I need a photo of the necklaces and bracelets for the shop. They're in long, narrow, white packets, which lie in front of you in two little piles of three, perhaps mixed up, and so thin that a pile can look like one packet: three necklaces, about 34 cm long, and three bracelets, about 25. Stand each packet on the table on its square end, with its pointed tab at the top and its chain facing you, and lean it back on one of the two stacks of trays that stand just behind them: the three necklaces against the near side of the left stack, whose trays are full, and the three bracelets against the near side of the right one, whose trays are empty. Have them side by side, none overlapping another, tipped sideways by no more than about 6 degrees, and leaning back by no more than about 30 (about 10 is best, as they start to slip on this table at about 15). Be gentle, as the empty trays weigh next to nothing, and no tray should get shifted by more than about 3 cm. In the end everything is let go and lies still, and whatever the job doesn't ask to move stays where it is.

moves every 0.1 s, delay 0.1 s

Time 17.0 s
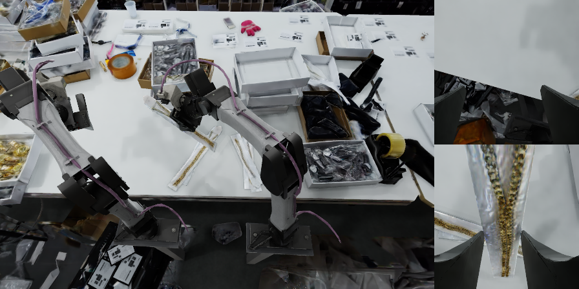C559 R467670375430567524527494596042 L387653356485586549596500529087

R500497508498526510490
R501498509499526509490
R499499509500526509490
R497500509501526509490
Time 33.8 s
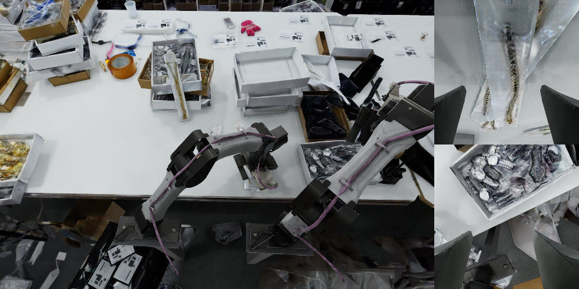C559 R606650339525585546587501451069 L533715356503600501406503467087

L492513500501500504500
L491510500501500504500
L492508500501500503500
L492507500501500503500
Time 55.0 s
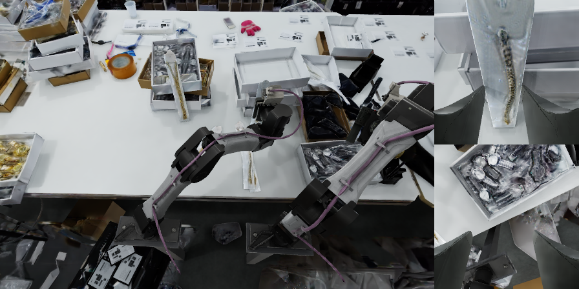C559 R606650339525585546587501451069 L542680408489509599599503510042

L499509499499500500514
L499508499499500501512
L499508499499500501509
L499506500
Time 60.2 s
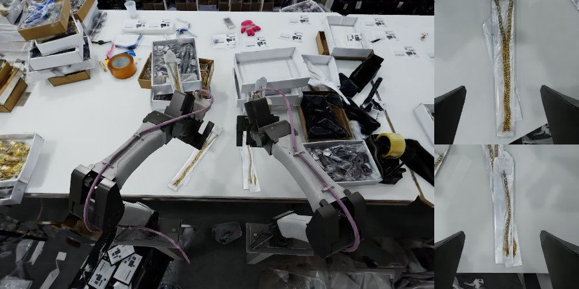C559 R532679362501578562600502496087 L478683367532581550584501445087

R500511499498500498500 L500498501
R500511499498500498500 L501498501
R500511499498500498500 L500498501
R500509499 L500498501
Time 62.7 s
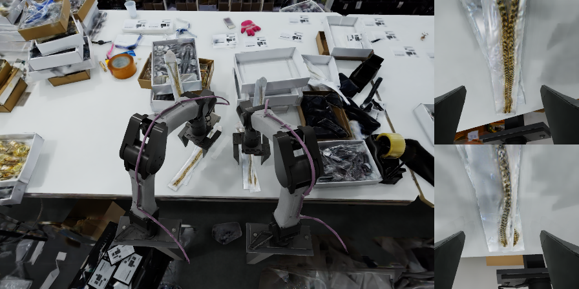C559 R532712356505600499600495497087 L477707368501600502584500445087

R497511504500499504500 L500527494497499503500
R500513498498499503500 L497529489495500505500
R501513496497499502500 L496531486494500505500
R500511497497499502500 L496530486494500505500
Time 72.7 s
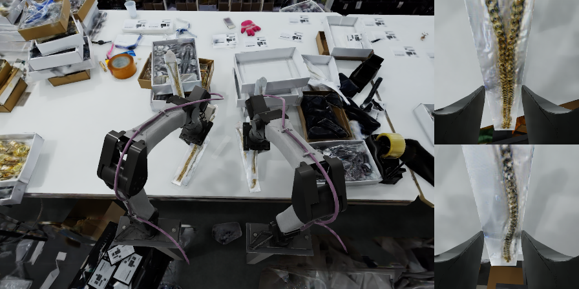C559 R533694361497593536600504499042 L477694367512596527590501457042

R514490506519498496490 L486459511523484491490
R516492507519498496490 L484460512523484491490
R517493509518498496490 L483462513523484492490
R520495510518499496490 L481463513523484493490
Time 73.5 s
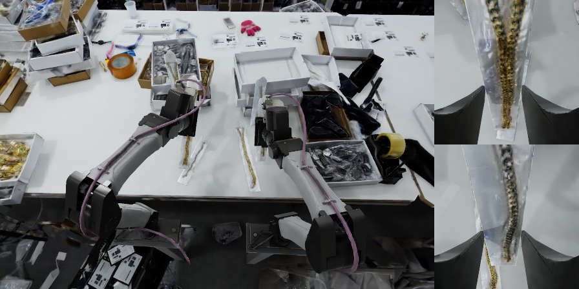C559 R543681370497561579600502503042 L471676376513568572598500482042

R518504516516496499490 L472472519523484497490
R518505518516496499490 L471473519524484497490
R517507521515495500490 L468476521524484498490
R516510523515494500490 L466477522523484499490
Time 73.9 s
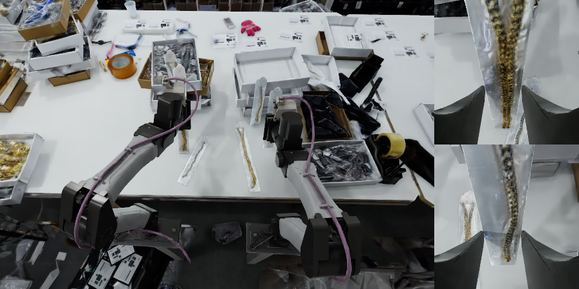C559 R551676378497537593600501502042 L465670384505547588600499495042

R515518528512494501490 L466481525521485501490
R512525528509494502490 L467484526519487503490
R507527522504494502490 L473491522514489504490
R501530517500495502490 L478504518506493504490
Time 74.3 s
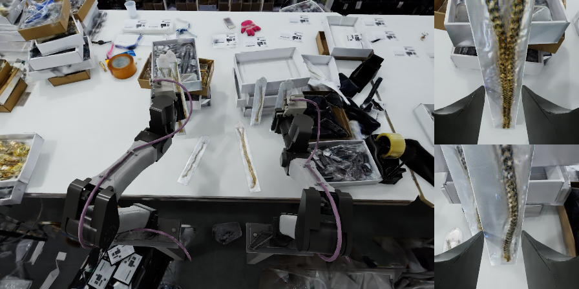C559 R559673389495514599600500505042 L457665394493522597600495508042

R498530515497496502490 L483506516503495503490
R498530514496497502490 L486505516503497502490
R499525512497498501490 L490502513503498502490
R500516512 L492501511503499501490
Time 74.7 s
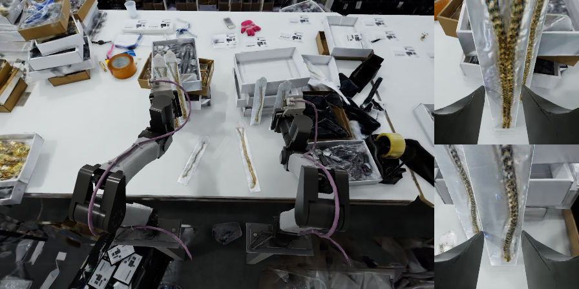C559 R559680394492513599600501508042 L452668400487519597599498514042

R500513511 L493499509503499501490
R501511512 L494498508
R501508513 L495498507
R501508513501500501490 L495497508
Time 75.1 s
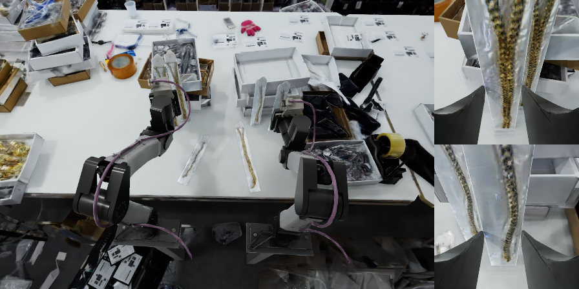C559 R559683396492514599600501508042 L451671402485518597599498515042

R501508512 L495496508503500500490
R501509509 L496493507504500500490
R500507507 L497491504503501500490
R500505506 L498491502
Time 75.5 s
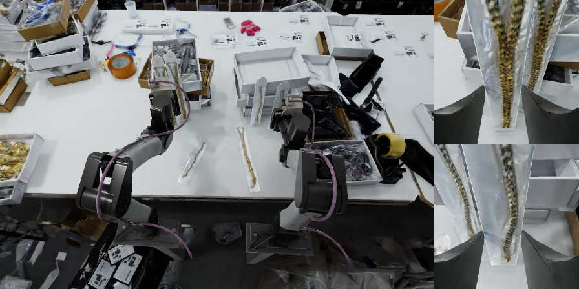C559 R560684398492513599600501508042 L450672404485517597599498516042

R500504506 L498491502
R500505506 L498491502
R500505506 L498491502
R500505504 L499491501
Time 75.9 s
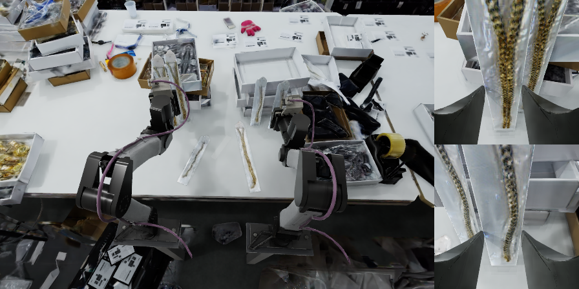C559 R560684399492512599600501508042 L450672404485517597599498515042

R500503502 L499491501
L499491501
L500491501
L501491501
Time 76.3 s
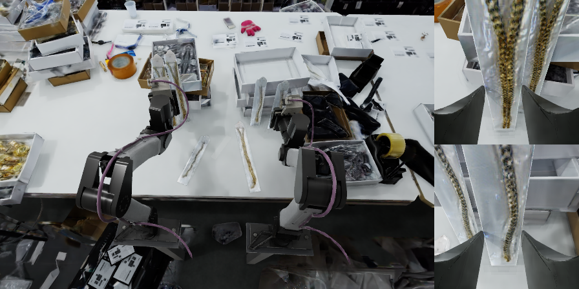C559 R560685399492513599600501508042 L449672405486517597599499515042

L501491501
L501492501
L500492501
L501492501
L501493501
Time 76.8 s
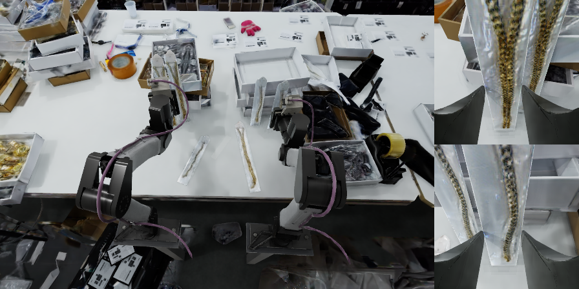C559 R560685399491513599600501508042 L449672405486517598599499515042

L500496501
hold
hold
hold
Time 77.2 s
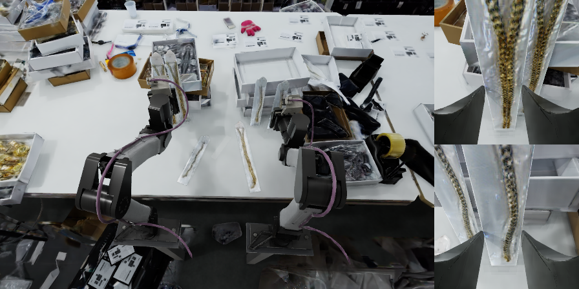C559 R560685399491513599600501509042 L449670405486516598599498515042

R500502508 L493502506
R499503516 L485504513500499500490
R499506521 L479506519
R498506521499501500490 L479514521
R498508515 L488522516496501501490
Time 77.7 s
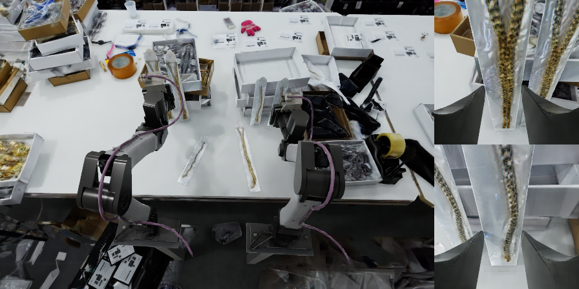C559 R561686405491513599600501509042 L444667409483512598598497517042

R497510509 L497524511496502501490
R497512503 L502523507497502501490
R496512501 L501523504497501501490
R496509500 L500524502496501501490
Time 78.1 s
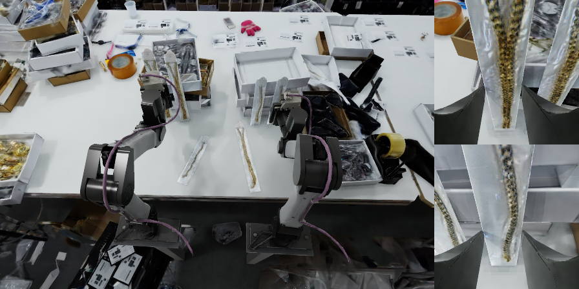C559 R561688408492513599600501508042 L442670412484511598599497516042

R496509499 L499526500495500501490
R496508498 L499527499494500501490
R496507498 L499527498494500501490
R496507498 L499526498493500501490
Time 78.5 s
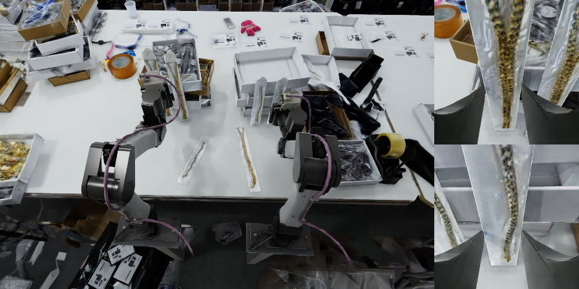C559 R561689408492512599600501508042 L442669413484510598599496516042

R496506498 L499526497493500501490
R496506497 L499526497493500501490
R497505497 L499526498493500501490
R499505497499501500514 L499524497494500501514
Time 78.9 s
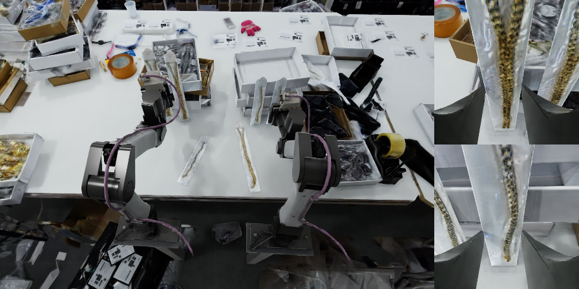C559 R560690409492512599600501508042 L442670413484510598599496516042

R500505497499501500511 L499519496495500501511
R500505497499500500508 L499512497497500500508
R499506497 L499506499
R499504498 L499505499
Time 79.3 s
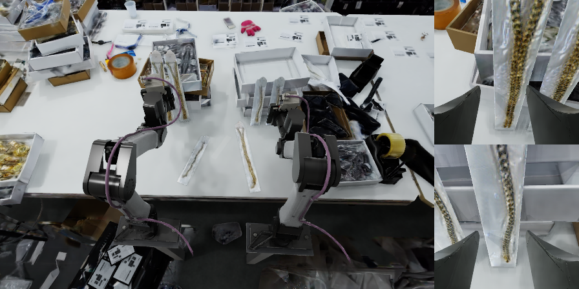C559 R560690408493512599600501507053 L442675412484514598599498516053

R499503499 L500503499
R499501487497500500500 L498501485495499499500
R499500476494499500500 L496498470491499499500
R499495477495499499500 L496488472495499498500
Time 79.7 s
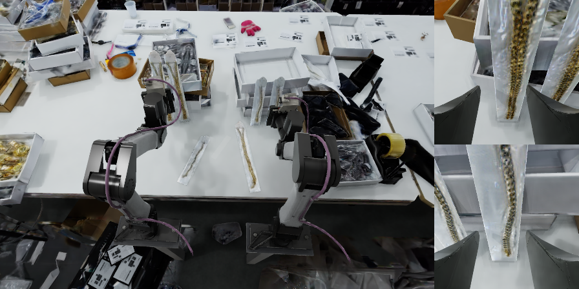C559 R560694406493517598600502507053 L441680409484523596599501516053

R497480481496499498517 L491469474497497496517
R496479480493499497517 L485472470491496495517
R496480485495499497510 L488470480495496495510
R495477488497498497500 L487454489501497494500
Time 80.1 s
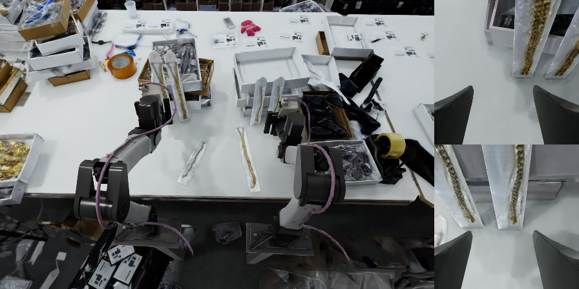C559 R558695397492531595600504507070 L437684396481543588598505518069

R494481486495499497500 L484454486499497494500
R494477488496499496500 L481458483497497494500
R493470492498499496500 L480456484499497494500
R493468494498499496500 L478456484499498495500
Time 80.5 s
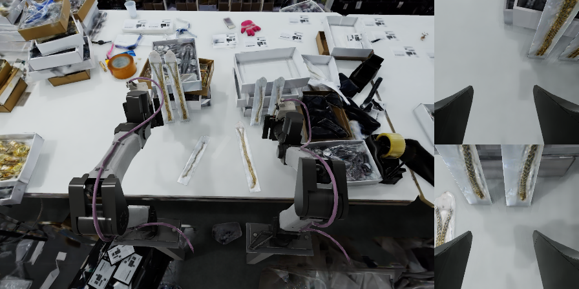C559 R555697390491545589600505508070 L430679387479557580597504522070

R492467495498499496500 L475458482498498495500
R495467500502499496500 L484461491502500497500
R494468500502499496500 L484461492503501498500
R491470496499499497500 L480463487500502499500
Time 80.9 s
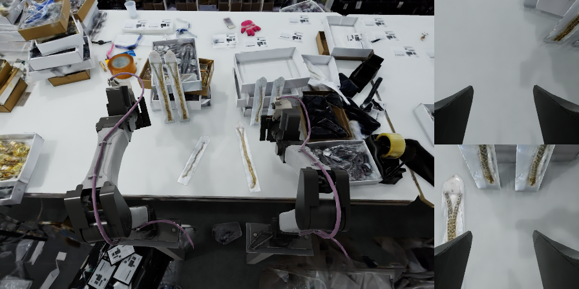C559 R552695385490554584600504509070 L422675380479566572596501527070

R488469494498499497500 L472461483498501499500
R492467500502500498500 L481463492
R491467500502500498500 L481466493502503500500
R488470496498501498500 L478471488498503499500
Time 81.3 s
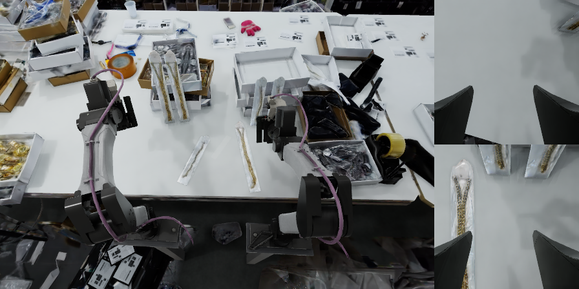C559 R548694381490562578599502511070 L414669372480573566596500529070

R484469493497500498500 L470469485496502500500
R489468500 L479473494500503501500
R489467499502502500500 L478473494501503502500
R486469495498502499500 L475474489498503501500
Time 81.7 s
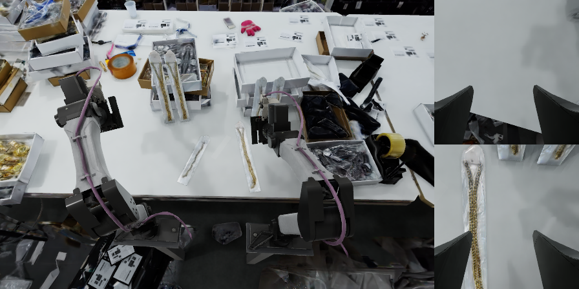C559 R543692377491570571599501512070 L405665366482579558595500530070

R482469494497501499500 L469472487497502501500
R486469500 L476475494500503502500
R488473500501502501500 L480477496501504502500
R490478498500502500500 L483478495501504502500
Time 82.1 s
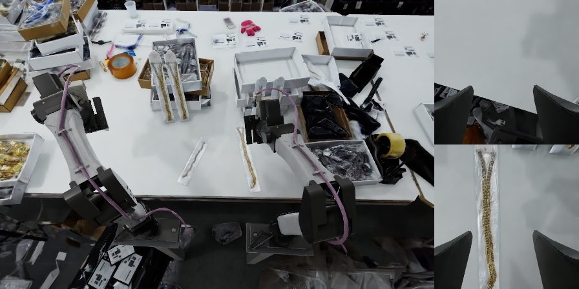C559 R538688373492576565599500513070 L397661360484584552595499531070

R489477500500502500500 L482479496501503503500
R490479501501502500500 L485481498502503503500
R492482502501502501500 L488482499502503503500
R494485502500501501500 L490483500502502502500
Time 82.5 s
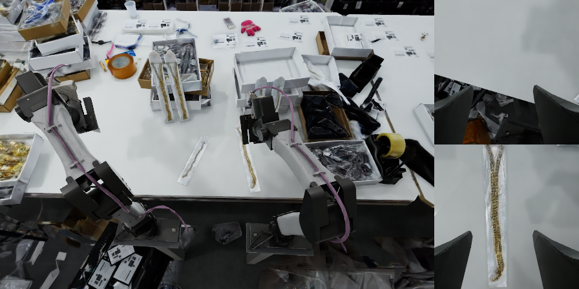C559 R534686370492578562599500513070 L392658357485586549595499531070

R495485503 L490484500502502503500
R494485503501501500500 L491485500503501503500
R493484502 L491485500502501503500
R494485502501501500500 L491484500502501502500
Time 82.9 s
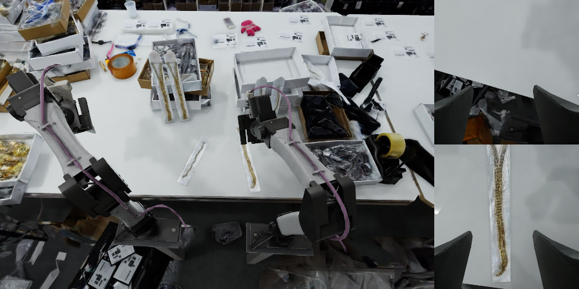C559 R532685369493580559599500512070 L389657355486587547595499530070

R497486504 L493486502503501502500
R498486505 L495487503503501503500
R499486505 L498488504504502503500
R499486505 L498488504504501503500
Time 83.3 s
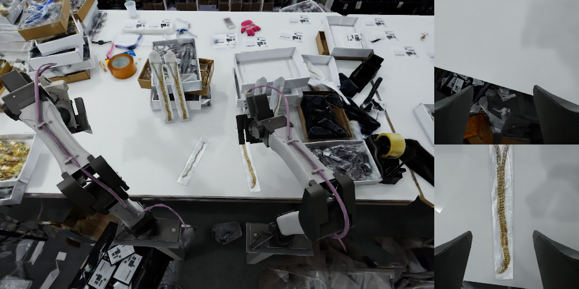C559 R531685369493581558599500512070 L387656355486588546595499530070

R499486505 L499488504504501503500
R499487505 L498488504503501503500
R499490504 L498489503503501502500
R500494502 L499493502
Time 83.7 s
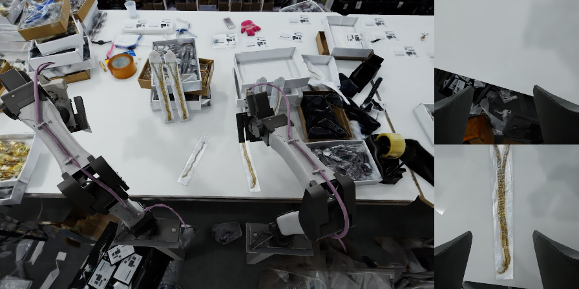C559 R531683370493580560599500512070 L387655355485586548596500530070

R500497501 L501498501
R500498500
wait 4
R501512492493500499494
R503525484485500498494
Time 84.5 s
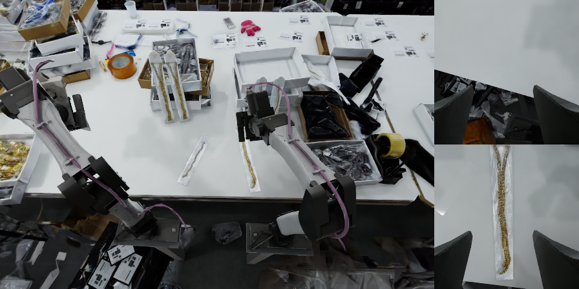C559 R531682370494580559599500511069 L387653356485586549596500529070

R502534482480499498500
R501538483477499499500
R500535485477499499500
R498532487478499500500
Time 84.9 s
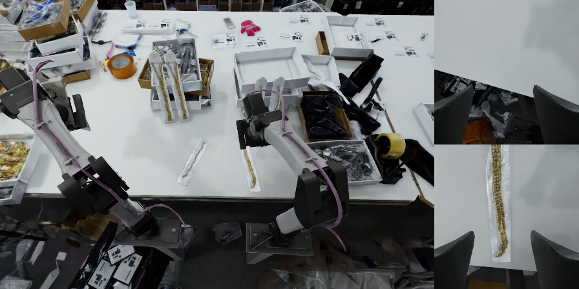C559 R532692363498592540599497512065 L387653356485586549596500529070

R499530490478500500500
R500529491478500500500
R500529492478501500500
R500529492478500500500
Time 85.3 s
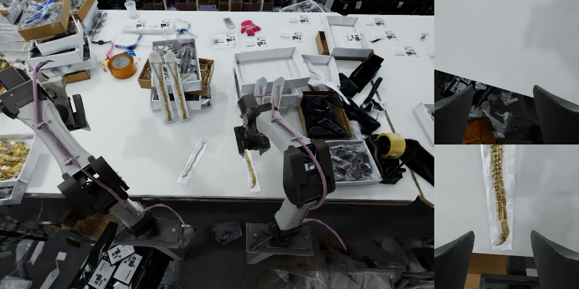C559 R532701360502599515599496513065 L387653356485586549596500529070

R500529495485500501500
R500527497492500502500
R500523497497500503500
R502523495497500503500
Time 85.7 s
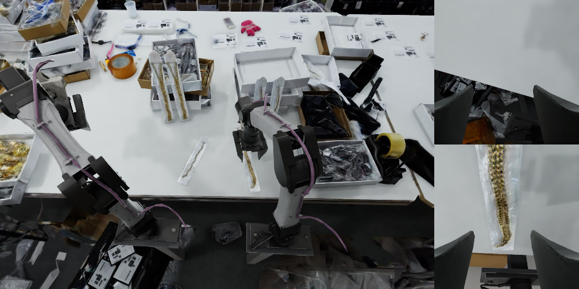C559 R532708360503600503599497513065 L387653356485586549596500529070

R504525489494500502500
R504524488494500501500
R504522488494500501500
R504521488494500501500
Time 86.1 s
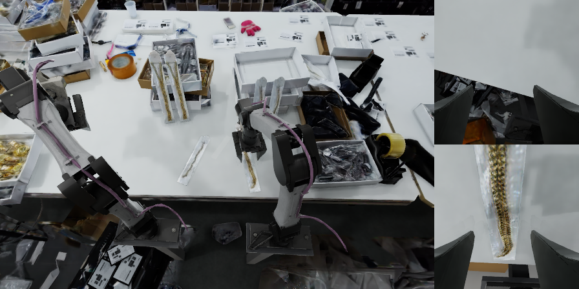C559 R531712360502600504599497513065 L387653356485586549596500529070

R504521488494500501500
R504521488494500501500
R504518488495500501500
R504515488495500501500
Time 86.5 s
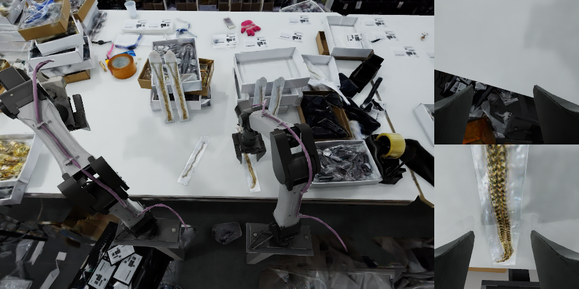C559 R531715360502600504599497513065 L387653356485586549596500529070

R504513488495500501500
R504512489495500501500
R504512489495500501500
R504512489495500501500
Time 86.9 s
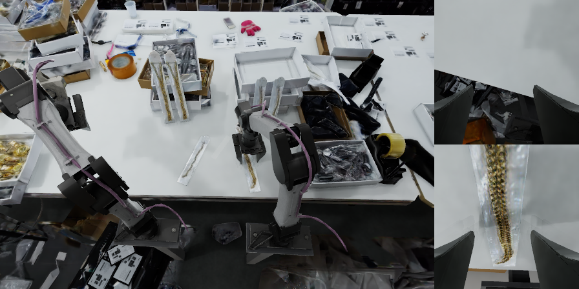C559 R532715360502600503599497513065 L387653356485586549596500529070

R503510491496500501500
R501506495497500501500
R500503498
hold
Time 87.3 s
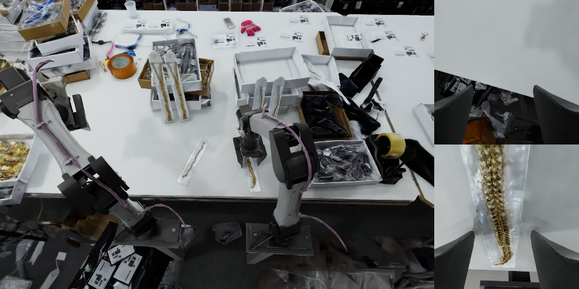C559 R532718357502600499599498513065 L387653356485586549596500529070

hold
hold
hold
R500500500500500500464
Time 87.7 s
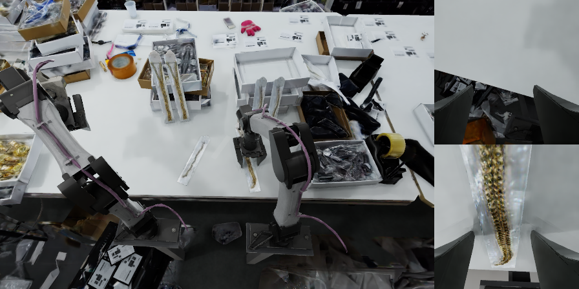C559 R532718357501600499599499513065 L387653356485586549596500529070

R500500500500500500464
R500500500500500500480
R500500500500500500487
R500500500500500500487
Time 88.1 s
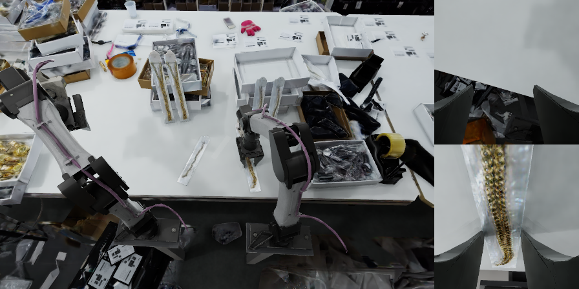C559 R532718357501600499599499513042 L387653356485586549596500529070

R500500500500500500487
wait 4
R500480500
R501460500
R499453500510500502490
R495452504523500504490
R494452499529501505490
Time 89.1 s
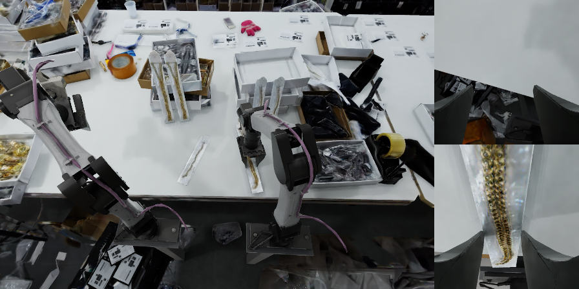C559 R533711355501600498599499513042 L387653356485586549596500529070

R495457493528502504490
R494463491526502503490
R494464491526502503490
R493464493526503503490
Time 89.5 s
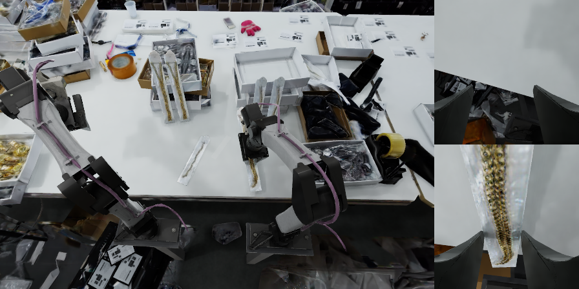C559 R531699353495596528599502514042 L387653356485586549596500529070

R493464495527504503490
R492467497526504503490
R493470497526505503490
R492472499526505503490
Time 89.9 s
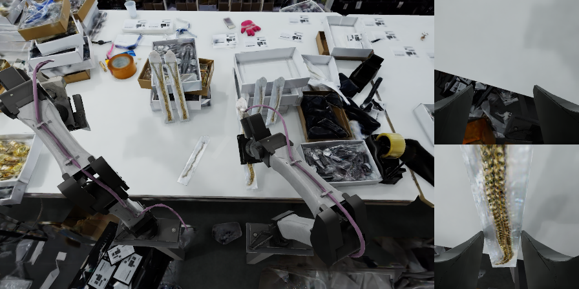C559 R527690351490584553599503515042 L387653356485586549596500529070

R492474501526506503490
R491475503527507503490
R491477504526507503490
R491478507526507504490
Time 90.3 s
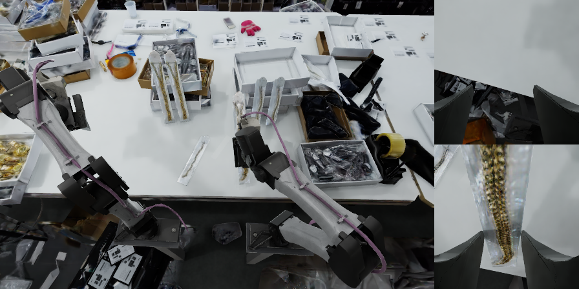C559 R521683351486566574599503517042 L387653356485586549596500529070

R491479509526508504490
R489481511526508504490
R487483513526508503490
R485487518524507502490
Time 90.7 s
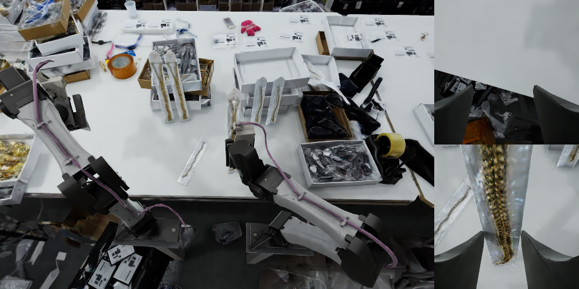C559 R513678354482540590598507516042 L387653356485586549596500529070

R483494522521507499490
R489500517514506496490
R488502518507505494490
R484499522505504496490
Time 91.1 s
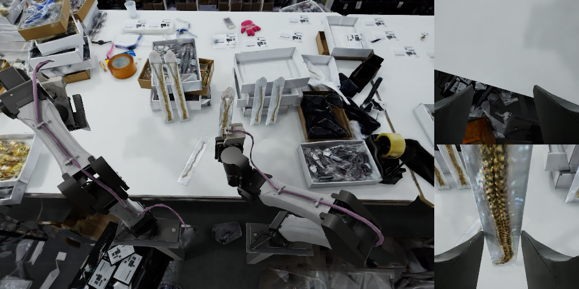C559 R505677362485518597599507514042 L387653356485586549596500529070

R476492528505503499490
R480483524505502502490
R479479526505502503490
R477478531504502503490
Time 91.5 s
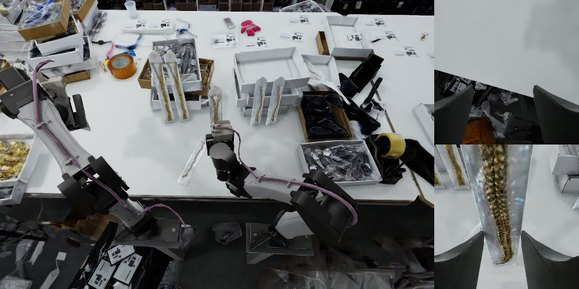C559 R499681368486518597599501514042 L387653356485586549596500529070

R473480538504501503490
R479481528504501504490
R480482529504500504490
R478481534504500504490
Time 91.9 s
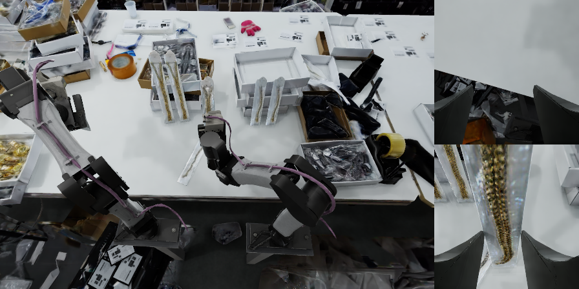C559 R493681378488518598599501512042 L387653356485586549596500529070

R475480541504500504490
R480481530503499504490
R482484530503499504490
R482486535503499504490
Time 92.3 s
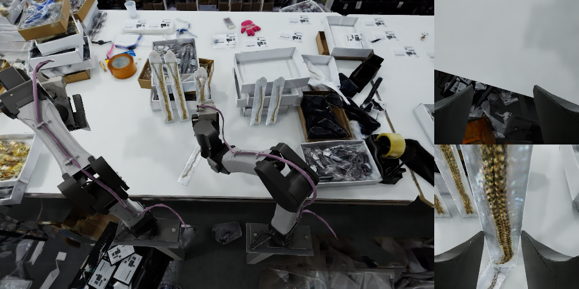C559 R487680388488517598599502512042 L387653356485586549596500529070

R481490540503500503490
R484491530503499502490
R487489526503499503490
R489487524503499503490
